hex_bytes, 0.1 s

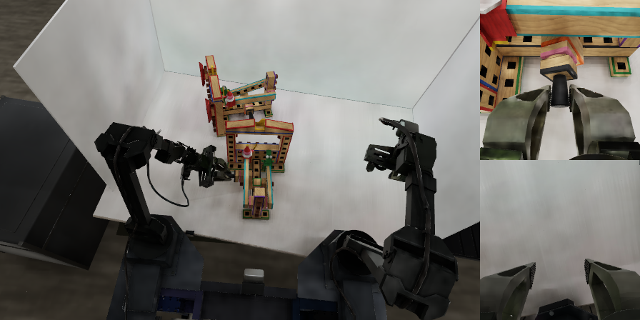R 418 742 388, 7 98 19, 92 1 -40, 55. L -34 900 455, 71 71 -3, -3 -1 -100, 18. Camera 996, 1 87 50, 100 -1 0

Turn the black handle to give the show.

8008008008008008002DE7E57C481D8057F780AFFF
